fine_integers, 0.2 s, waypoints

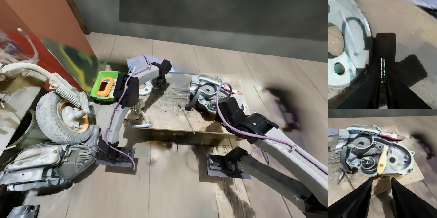R 220 -264 178, 69 -20 -70, -26 -96 1, 39. L 499 121 18, 32 22 -92, 51 -86 -3, 10. Camera -81 -17 720, 48 9 -87, 9 -99 -5
22006,-26395,17824,27684,-3648,11716,3852,49908,12129,1798,-28483,-7751,-5725,961

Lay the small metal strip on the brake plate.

22010,-26392,17806,27685,-3661,11711,3822,51788,15155,7757,-28982,-6684,-6294,0
